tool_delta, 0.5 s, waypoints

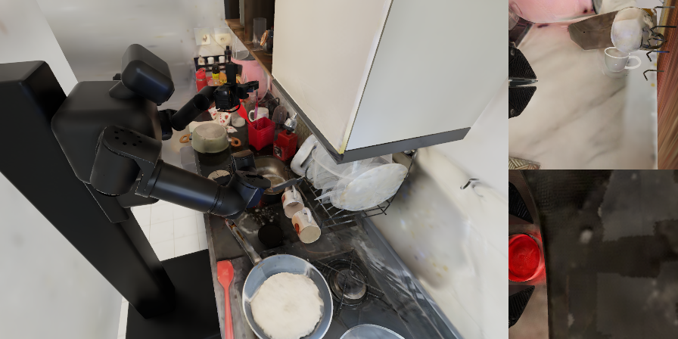R -38 901 752, 9 100 1, -29 1 96, 61. L 8 480 1169, 56 9 82, 83 -8 -56, 7. Camera 837, 0 67 74, 100 0 0

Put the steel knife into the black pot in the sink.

R494499430500501502503 L499499500500500500493
